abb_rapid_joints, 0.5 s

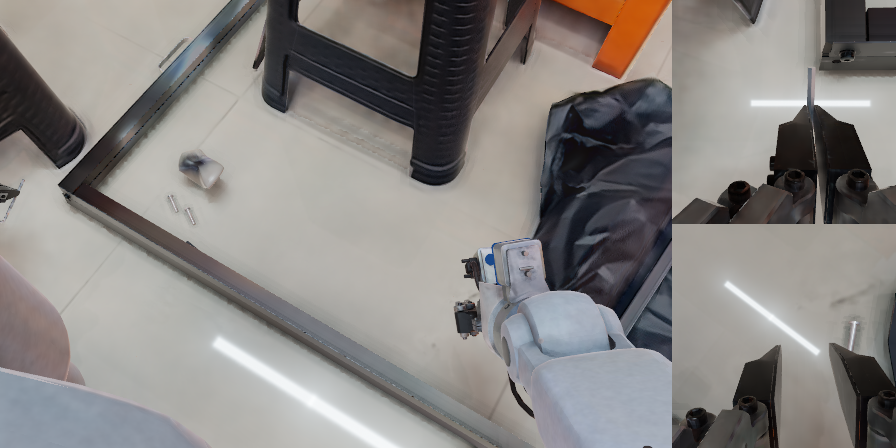R joints -1 30 -82 88 64 -16 -6, 428 -266 109, 30 32 -90, 73 -69 0, 25. L joints 94 -18 19 -112 -70 -17 -39, 177 349 101, 52 6 -85, 11 -99 0, 3. Camera 83 -309 951, 35 27 -89, 61 -79 0
T_ROB_R: MoveAbsJ [-1.3,29.7,-82.1,87.7,63.5,-16.0,-5.8], vmax, fine, tool0;
T_ROB_R: g_MoveTo 25.1;
T_ROB_L: MoveAbsJ [94.0,-18.0,19.4,-112.4,-70.3,-17.0,-39.3], vmax, fine, tool0;
T_ROB_L: g_MoveTo 2.8;

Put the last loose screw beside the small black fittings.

T_ROB_R: MoveAbsJ [-2.5,28.5,-81.6,83.6,65.0,-13.5,-7.5], vmax, fine, tool0;
T_ROB_R: g_MoveTo 19.2;
T_ROB_L: g_MoveTo 0.0;
